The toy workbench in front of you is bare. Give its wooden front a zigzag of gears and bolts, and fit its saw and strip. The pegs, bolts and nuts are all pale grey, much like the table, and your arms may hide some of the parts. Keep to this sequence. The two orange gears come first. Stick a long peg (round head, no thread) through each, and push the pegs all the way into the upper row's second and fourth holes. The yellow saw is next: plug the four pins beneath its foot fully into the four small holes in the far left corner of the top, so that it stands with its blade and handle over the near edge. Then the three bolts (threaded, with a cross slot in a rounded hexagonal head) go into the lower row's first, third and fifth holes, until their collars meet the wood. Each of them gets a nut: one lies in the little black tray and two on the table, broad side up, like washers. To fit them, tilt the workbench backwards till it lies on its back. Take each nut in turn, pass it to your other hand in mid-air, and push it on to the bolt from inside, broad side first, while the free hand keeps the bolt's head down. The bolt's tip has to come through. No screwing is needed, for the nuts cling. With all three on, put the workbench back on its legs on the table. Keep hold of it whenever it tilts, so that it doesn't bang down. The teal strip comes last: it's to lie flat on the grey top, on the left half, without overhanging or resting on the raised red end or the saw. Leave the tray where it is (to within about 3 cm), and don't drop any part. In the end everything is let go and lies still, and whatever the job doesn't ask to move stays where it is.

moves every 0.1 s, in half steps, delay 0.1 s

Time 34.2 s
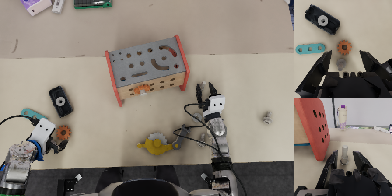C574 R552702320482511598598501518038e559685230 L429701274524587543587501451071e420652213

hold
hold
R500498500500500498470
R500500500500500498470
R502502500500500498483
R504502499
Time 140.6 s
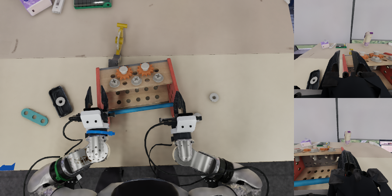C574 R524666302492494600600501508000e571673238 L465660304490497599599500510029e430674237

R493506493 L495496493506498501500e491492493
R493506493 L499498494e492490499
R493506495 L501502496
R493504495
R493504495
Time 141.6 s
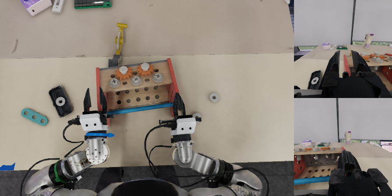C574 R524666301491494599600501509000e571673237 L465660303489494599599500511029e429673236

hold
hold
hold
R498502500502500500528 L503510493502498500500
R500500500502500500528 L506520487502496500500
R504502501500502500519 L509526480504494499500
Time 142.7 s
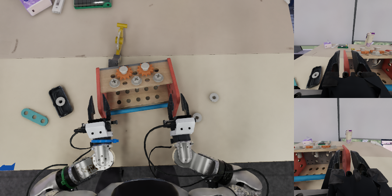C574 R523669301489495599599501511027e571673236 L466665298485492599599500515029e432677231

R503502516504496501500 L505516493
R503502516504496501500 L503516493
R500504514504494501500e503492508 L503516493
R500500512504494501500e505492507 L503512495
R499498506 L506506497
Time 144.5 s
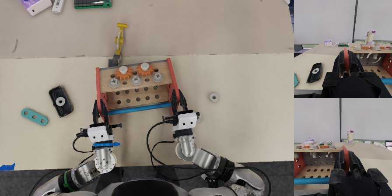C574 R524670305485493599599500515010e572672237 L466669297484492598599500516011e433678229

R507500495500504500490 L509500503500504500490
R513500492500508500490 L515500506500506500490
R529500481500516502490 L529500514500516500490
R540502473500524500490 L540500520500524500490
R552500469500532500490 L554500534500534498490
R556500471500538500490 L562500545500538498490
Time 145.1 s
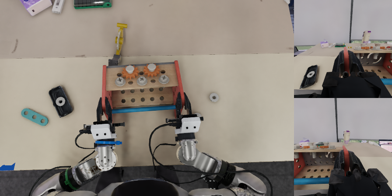C574 R529670302495492600600501505010e573671234 L471669299493492599600501507011e433678231

R551500488500534500490 L558500556500534498490
R539500504502526500490 L546500559497528496490
R527502530494518501490 L535502565491520497490
R522502547486512502490 L525502569484514499490
R519504558480506503490 L521504568478506500490
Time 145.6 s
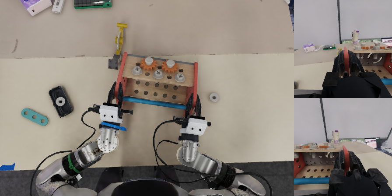C574 R538669304516495599599500484010e572672235 L481668313514494599599501486011e436676243

R521508557476502504490 L522508563476504500490
R522512559474502504490 L522514561474502502490
R521516557472502504490 L522516559472502502490
R519522558470500505490 L520522560470502503490
R521526557468500505490 L521528557468502503490
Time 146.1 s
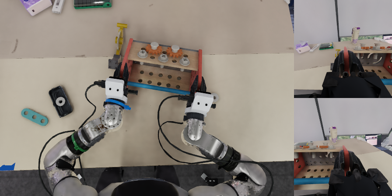C574 R542667317517507598599501483011e572668244 L485666327514507599599501485011e441672256

R519530558468500505490 L519530558466502503490
R519532556466500505490 L519532556464502504490
R516536550466500505490 L518538550464502504490
R513540542468500505490 L515540542468502503490
R511542533472500504490 L513540532470504503490
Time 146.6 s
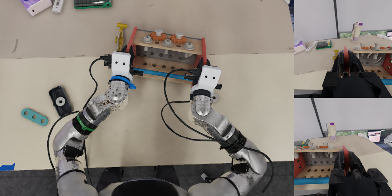C574 R546666329516519597599502483011e571663252 L488665339514519597599500485011e447666265

R505544517476500502490 L509542517476502504490
R502544512476500502490 L508544511476502504490
R502544512478500502490 L506544511478502503490
R502544512478500502490 L506546511476502504490
R502544510478500502490 L506546509476502504490
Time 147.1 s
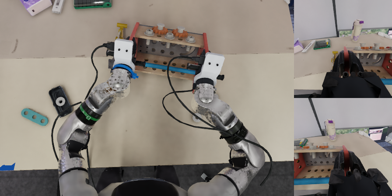C574 R547665334516526595598502483011e569661256 L490664345515525596599500485011e451661269

R501546508478500502490 L505546507476500504490
R501548508478498502490 L505548505476500504490
R501550508478498502490 L505550505476500504490
R498550502480498501490 L504550499478502503490
R497550496482500499490 L501550496480502503490
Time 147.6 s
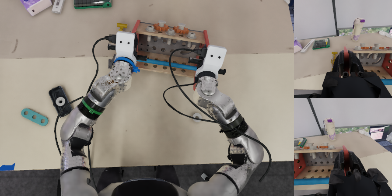C574 R548665338516529594598503483011e568659259 L491664349515529594599499485011e454658272

R497550492482500499490 L500550490482502503490
R497550492482500499490 L500550490482502503490
R496550490482498499490 L500550490482500503490
R496550490482498501490 L500550490482500503490
R496550490482498501490 L500550490482502503490
R496550490482498501490 L500550490482502503490
R496550490482498501490 L500550490482500503490
R496550490482498501490 L500550490482500503490
R494550491482498501490 L500550490483500505490
R496550490482498501490 L500550490482502503490
R496550490482498499490 L500550490482502503490
R496550490482498499490 L500550490482502503490
R500500500500500500490 L500500500500500500490
hold
R500508498 L502506500
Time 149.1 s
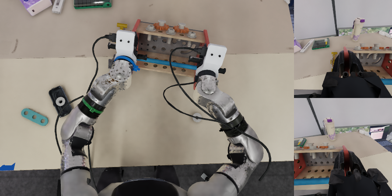C574 R548665338516530594598503482011e568659259 L491664349515529594599499484011e455658272

R500508500 L504510497
R500508500 L502510498
R499510494499500496490 L501510494498500500490
R498512490501500494490 L502512488502502500490
R497514478509500492490 L500514476508502499490
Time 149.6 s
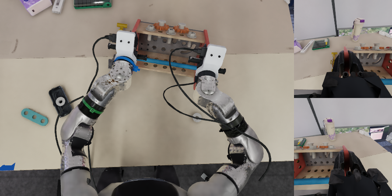C574 R548665338516528595598501483011e568660258 L491664348515527595599500484011e453660271

R495514470513500494490 L499516468514502498490
R492518461519500495490 L498518460520500497490
R493520457523500494490 L495520454524500496490
R491520457525500494490 L495520454524500496490
R492520463521500495490 L498518460520500497490
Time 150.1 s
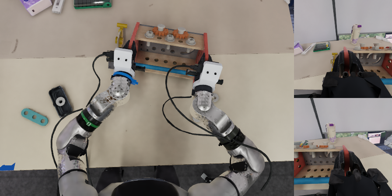C574 R547667330516511598599501484010e570665251 L490666340516509598599499484011e449668265

R495518468517502495490 L497518468514500498490
R497512482510502496490 L499512482508500499490
R497512484508502497490 L500512486506500499490
R498512486508500497490 L500512486506500499490
R497512484508500497490 L499514484508500499490
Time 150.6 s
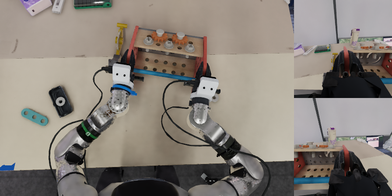C574 R546669325516501599599500484010e571669246 L489668335516500599599500484011e447673260

R495514485508500497490 L500512486506500499490
R496510488 L498510490
R498510490506502497490 L501510492502500500490
R498512488506502497490 L500512490504500499490
R499510492 L501510492
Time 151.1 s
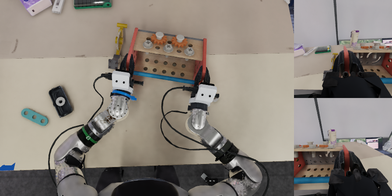C574 R546670323516495599599500484010e570671244 L488669333516494599599500484011e446675257

R499508496 L500508498
R500510498 L500508500
R500510498 L500508500
R500510498 L500508500
R500510498 L500508502
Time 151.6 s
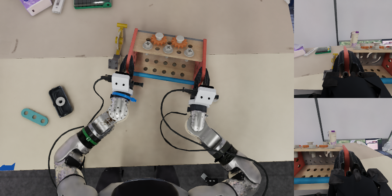C574 R546670322517493598599500483011e570672243 L488669332516492598599500484011e446676256

R500510498 L500508502
R500510498 L498508502
R500510498 L498508500
R500510498 L498508500
R500510498 L498508500
R500510498 L498508500
R500508498 L498508500
R500510498498500500516 L498506500498500500516
R500510498498500500516 L498506500498500500516
R500506500498500500512 L500502500500500498512
R502488502 L499478504505500495500
R502488502 L499478504506500497500
R502490502 L498484502
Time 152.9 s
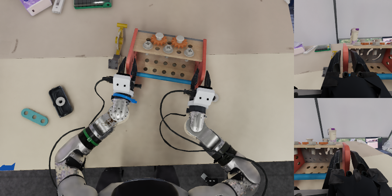C574 R545673322517495599599499483025e570672242 L489672332516496599599500484025e446676255

R502492502 L498490500
R500494502496500501500 L500492500498500500500
R500496500490500502500 L500494500492500501500
R500498500476500504500 L500498500476500504500
R500500500465502508500 L500500500464500506500
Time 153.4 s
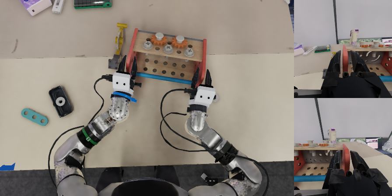C574 R545671322516498599599499484025e571670243 L489670332516498599599500484025e446675257

R500500500457500509500 L502502498457500507500
R500506498455500509500 L501506496455500507500
R500506498457500507500 L499508496457500507500
R499508496457500507500 L497508494457500507500
R501508496464500506500 L495510497466500505500
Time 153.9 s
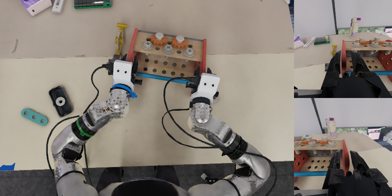C574 R545669322516526595599500484025e573663248 L490669332516526595599499483025e446668263

R506510497472502504500 L495510497472500504500
R506508499484502503500 L496510499484500503500
R506504499494502501500 L496506501492498501500
R506502499 L496506501
R506500501 L496504503
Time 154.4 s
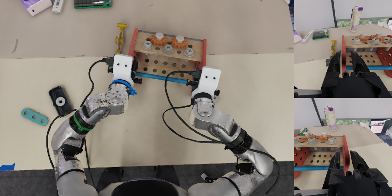C574 R545670322515539591599500484025e573659251 L489669331516539591599499483025e447664266

R504500501 L498504502
R504502501 L498504502
R504502501
hold
hold
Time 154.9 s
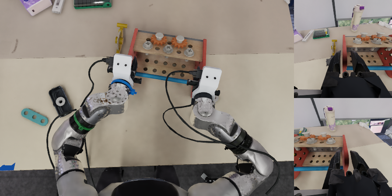C574 R545670322515540591599500483025e573659251 L489670331515540590599499484025e447664266

hold
hold
R500498502 L498496502502500502500
R501494504 L499494506
R501494504 L499494506
R500496502 L497498505
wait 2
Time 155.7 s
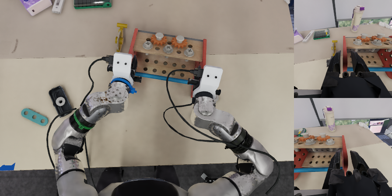C574 R546670322516539591599500483025e573659251 L489669332515540591599499484025e447664266

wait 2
R498498500500500500475 L498500500502498502475
R498498500500500500475 L496500501502498502475
R498498500502500500488 L500500500502500500488
R498500500502500500490 L502502500500500500490
R500500500502500500490 L502502500500500500490
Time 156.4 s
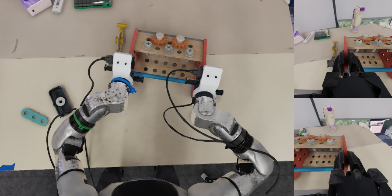C574 R546670322515540591599500483010e573659251 L489669332514539591599500484011e447664266

R498500500500500500490 L500502500500500500490
hold
hold
R500500510 L502500510
R500500522502500502490 L501500520502500500490
R504500548 L505500546
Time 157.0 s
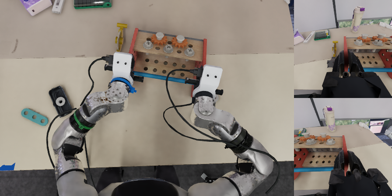C574 R546670323516539591599500483011e572659252 L488669333514538591599500484011e448663267

R509500567 L509500567
R513502579 L511502579
R515502581 L511504581
R512508563 L508508564
R509514545 L505512546
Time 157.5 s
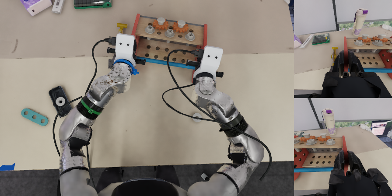C574 R547670338516539591599500483011e568658259 L490669348514537592599501485011e454658272

R505516521 L503516522
R502520510 L501522508
R497518496500500498490 L501520494498502502490
R496518488502500498490 L500518486500502502490
R494516475510500496490 L500516472508502501490
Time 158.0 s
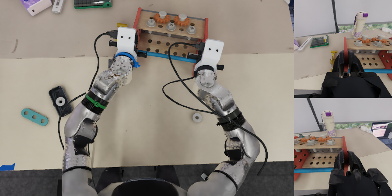C574 R548670342516535592598501483011e566658261 L491669352515534593599500485011e457657273

R492514465515498495490 L496514462514502500490
R490514453521498495490 L496512452522502498490
R489514447525498494490 L493512446526500498490
R489514445527500492490 L493516442528500498490
R489516443529500491490 L493516442528500498490
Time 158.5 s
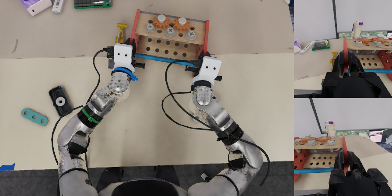C574 R547669333516513598599502483011e569665253 L489668343516512598599498484011e450667265

R489520443529500491490e500544449 L493520442528500500490
R489522443529500491490 L493524442528500500490
R489526445527500492490 L493526444528500500490
R489528447527500492490 L493528446528500500490
R492526465515500494490 L496526464516500501490
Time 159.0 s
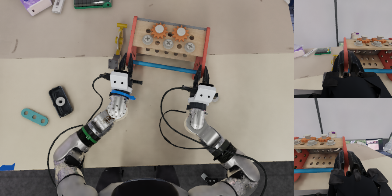C574 R545670321516486598599502484011e569673243 L487669331516485598599498484011e445676255

R495524468511502494490 L497526468512500502490
R493526469509500494490 L497528470509500503490
R495526466509500494490 L497528468510500500490
R497524478 L498526478
R497524482 L499524482
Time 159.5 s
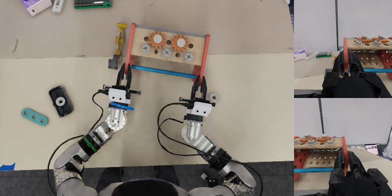C574 R544671315516474595599501484010e568676238 L486670325515473595599499484011e445679250

R497524482494502499490 L499524484494500503490
R497524480494502499490 L499526482492500503490
R495526479492502501490 L499526482492500503490
R495524485492500501490 L498526486492500503490e499510480
R496524486492500501490 L498524486492500503490e499510480
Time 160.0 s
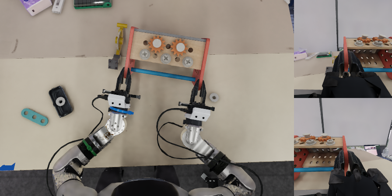C574 R543672312516473595599500484010e568677236 L486671322516472595599499483011e444680248

R498522486492500499490 L498524486492498503490
R498522488492500499490 L500524490492498503490
R498520490492500499490 L501522494492500503490
R499520494492502499490 L501522496492500503490
R499520494492502499490 L501522496492500503490
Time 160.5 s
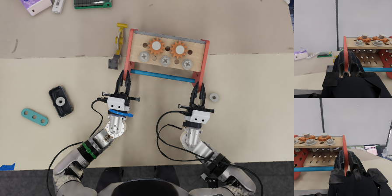C574 R543672311516473595599501484010e568677235 L486671321515472595599499484011e444681246

R499522494492502499490 L502522498492500503490
R499520494492500499490 L502522498492500503490
R499518496492500499490 L502520498492500503490
R500518498492500501490 L502518498492500503490
R500514500494500501490 L500516500492500503490
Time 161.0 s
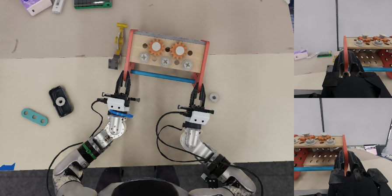C574 R543672310516473595599500484010e568677235 L485671320515472595599499484011e444681245

R502512500 L500516500494500503490
R502512500 L500516502494500503490
R500512500 L498514502
R500510500 L498514502494498503490
R502510500 L498514502494498501490
R500512500 L498514502494498503490
R500510502 L500514502
R500510502 L500514502
R502512500 L500514502
R502512500 L500514502
R499512496492500501490 L499514496492500503490
R499512492490500502490 L498514490490500504490
R495520481484500501490 L497522478484500503490
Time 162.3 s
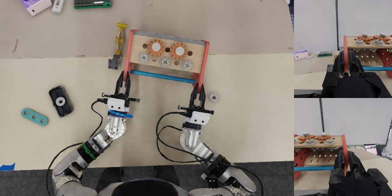C574 R543673310516475596599501484010e569676234 L485672320515474595599500484011e443681244

R495524470480502501490 L493526471480500503490
R494530462476500504490 L494532462476500504490
R493532459474500504490 L493534459474500504490
R493536459474500504490 L493536459472500504490
R491536459474500504490 L493538459472500504490
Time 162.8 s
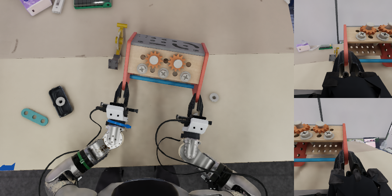C574 R541679302517491598599500483010e570675230 L484678312516489598599500484011e439681240

R492536461474500504490 L494538461474500504490
R492538463474498504490 L494538462474500504490
R494538475476498504490 L496540474474500504490
R495540483476498504490 L497540482474500504490
R500542500476498504490 L500544500474500504490
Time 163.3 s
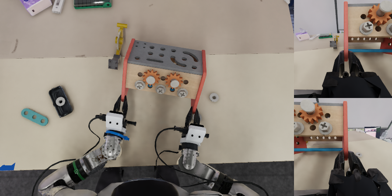C574 R540688295517511598598500483010e571674225 L483687305516510598599500484011e436680235

R502548512474498504490 L502550512474500504490
R503544522476498504490e494508511 L502546522476500504490
R504536524480500503490e492510511 L500538524480500503490
R502526522486500502490 L499530520484498503490
R503514516494498501490 L498516514490498502490e511506506
